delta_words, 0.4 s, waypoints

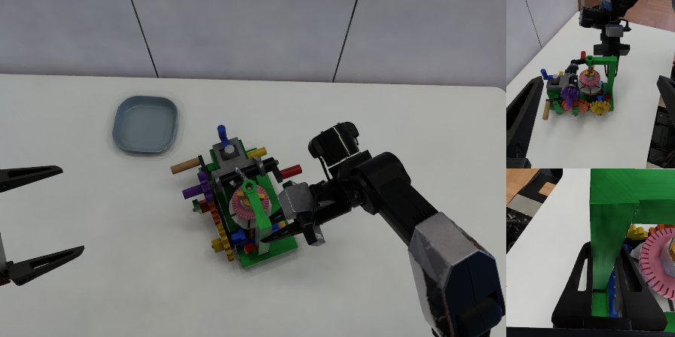R 21 744 188, -84 45 -32, -36 1 93, 18. L -216 494 149, 90 23 38, 39 1 -92, 97. Camera 894, 0 93 38, 100 0 0

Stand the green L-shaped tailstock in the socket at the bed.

R right 1 down 15 away 1 tipaway 0 close 18 L right 0 open 1
